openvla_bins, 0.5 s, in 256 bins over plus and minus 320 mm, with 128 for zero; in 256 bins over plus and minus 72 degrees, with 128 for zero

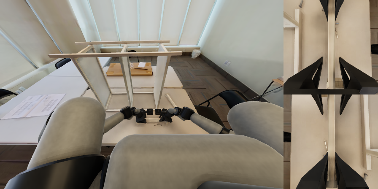R 153 210 657, -47 62 63, 0 -71 70, 16. L 29 209 658, 50 61 61, 0 71 -70, 47. Base. Camera 678, 0 -70 -71

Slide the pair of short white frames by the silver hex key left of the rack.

128 128 128 128 128 128 0 129 128 128 129 129 127 0 128 128 128
